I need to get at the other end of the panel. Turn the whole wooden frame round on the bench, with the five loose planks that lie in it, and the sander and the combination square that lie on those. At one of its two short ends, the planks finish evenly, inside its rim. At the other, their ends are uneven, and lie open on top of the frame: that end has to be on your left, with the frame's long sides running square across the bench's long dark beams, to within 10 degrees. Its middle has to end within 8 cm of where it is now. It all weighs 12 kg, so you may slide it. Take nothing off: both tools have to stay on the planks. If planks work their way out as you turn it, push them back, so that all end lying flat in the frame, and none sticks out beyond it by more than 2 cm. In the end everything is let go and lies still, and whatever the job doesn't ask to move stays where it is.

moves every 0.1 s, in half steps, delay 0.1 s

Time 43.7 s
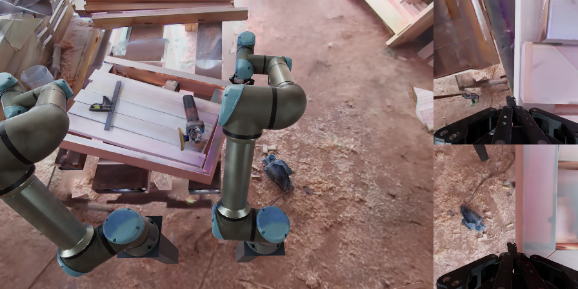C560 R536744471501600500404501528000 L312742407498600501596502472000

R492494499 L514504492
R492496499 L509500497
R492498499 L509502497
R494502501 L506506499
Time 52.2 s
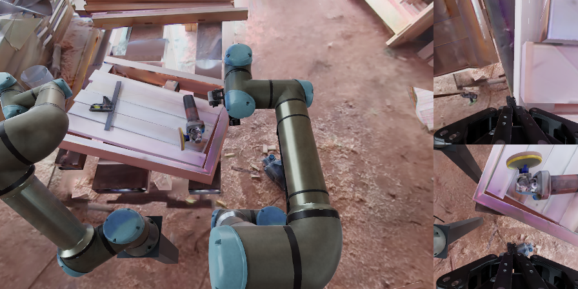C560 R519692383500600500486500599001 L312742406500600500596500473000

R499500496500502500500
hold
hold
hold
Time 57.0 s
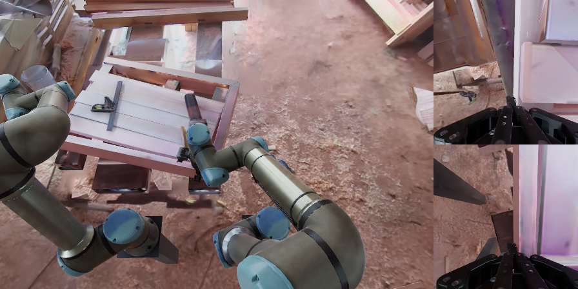C560 R490741352499600500524501597000 L316742404499600501597502475000

R518498513502496500500 L519504487498496498500
R521498516 L519504487498496498500
R521498516500496498500 L519504487
R520498516 L519504487498496498500
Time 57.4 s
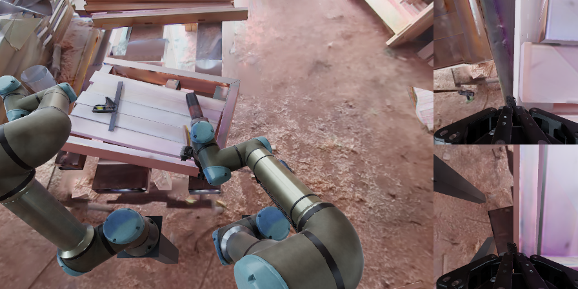C560 R493741353499600500522501598000 L318742402499600501598501478000

R520498516502496498500 L519504487498496498500
R519498518 L519504487
R521498518502496500500 L519504487498496498500
R521498518 L519504487
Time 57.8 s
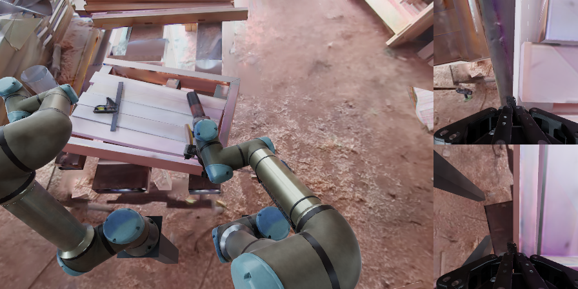C560 R496741356500600500519500598000 L320742400499600501598501480000

R519498518500496500500 L517504487498494498500
R519498518 L516504489
R519498518502496500500 L516504489
R519496518 L519504487498498500500
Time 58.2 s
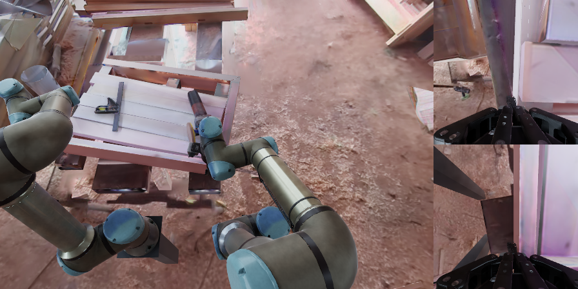C560 R500741358499600499517501599000 L323742399500600500599500483000

R519496518502496500500 L517504487498496500500
R519498518500496500500 L517504487
R519498518 L516504489500496498500
R519498520502496498500 L518502489500496498500
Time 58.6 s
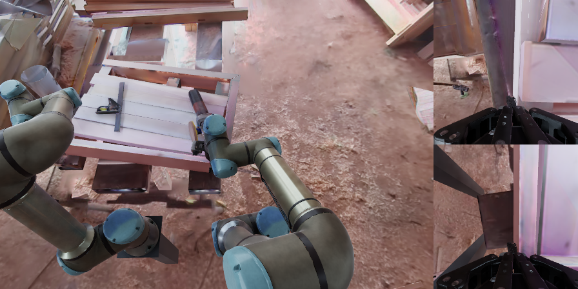C560 R503741360499600499515501599000 L325742397500600500599501485000

R519496520 L519502487
R519496520502496500500 L519502487498496500500
R518498522502496500500 L519504487
R518498522 L516504489498496500500
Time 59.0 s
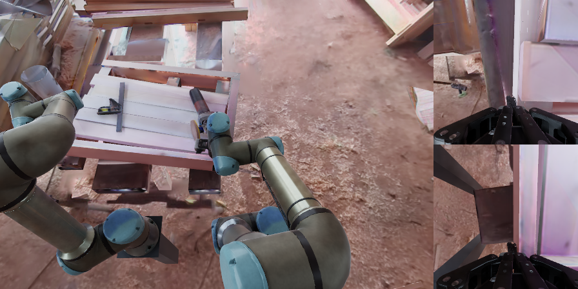C560 R506741363499600499512501599000 L327742395500600501599500488000

R518496522502496498500 L516504489498496498500
R518496522 L516504489
R520496522502496500500 L518504489498496500500
R529496532 L521504487
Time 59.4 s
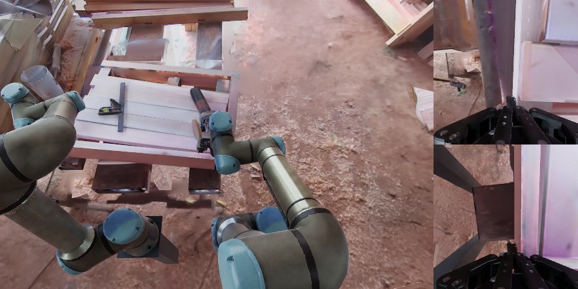C560 R509741364499600500510501599000 L329742393500600500600500490000

R518496522502496500500 L518502489500496500500
R530496534502494500500 L520504489
R518496522 L518504491498496498500
R518496522502496500500 L518502491498496498500
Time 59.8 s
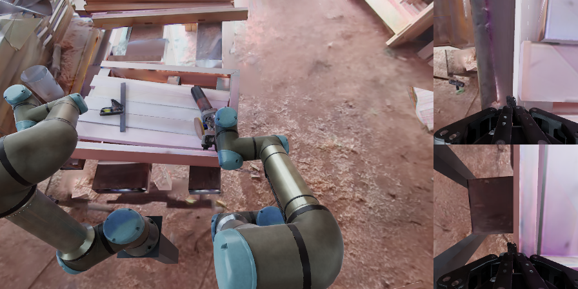C560 R512741368499600499508501600000 L332742392499600501600501492000

R518496522 L518502489
R518496522502496500500 L518502489500496500500
R516496521502496498500 L518504489
R518496522 L518504489498496500500
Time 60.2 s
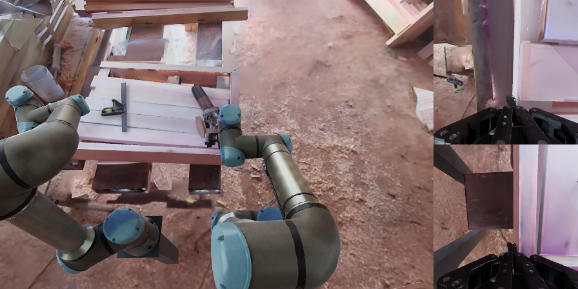C560 R515741370499600500505500600000 L335742390499600501600501495000

R518498522500496498500 L518504489
R518498522 L518504489498496498500
R525498531500496500500 L521504487
R516496523 L518502489498496498500
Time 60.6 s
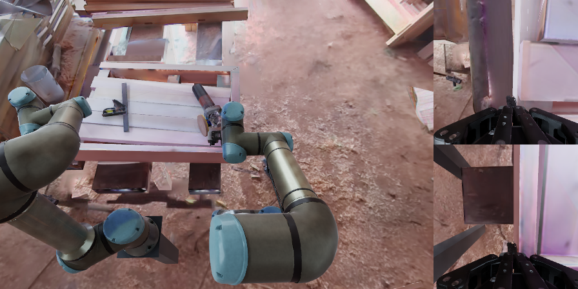C560 R518741373500600499503501600000 L337742389499600500600501497000

R516496523502496500500 L520502489498496500500
R515496521 L518502491
R515496519502496500500 L516504493500496500500
R509492504 L501498496
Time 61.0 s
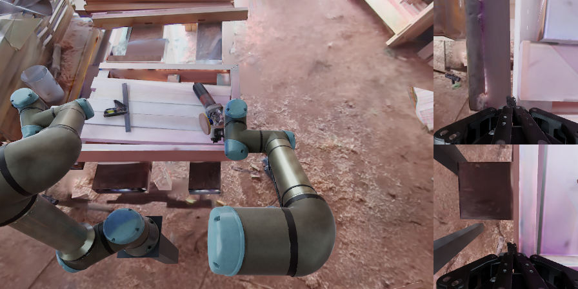C560 R521740376500600499501501600000 L339742387499600500600501499000

R504486489 L486492498
R502444480 L478450498
R500412478 L478414500
R502424490 L488426500
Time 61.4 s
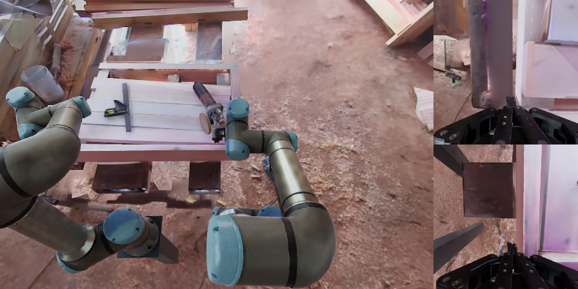C560 R522735374499600500500500600001 L337737386500600500600500500000

R501470496 L496470501
L500504500
R500506500 L500506500
R500500500 L500500500
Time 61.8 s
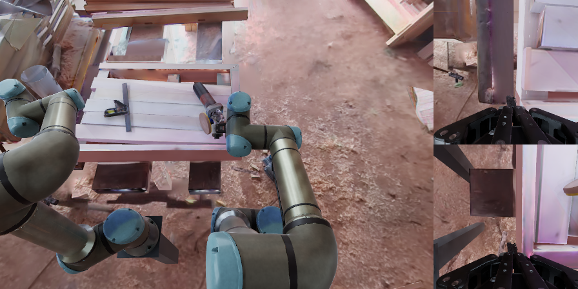C560 R522728373499600500500500600001 L336730387500600500600500500000

hold
hold
hold
hold
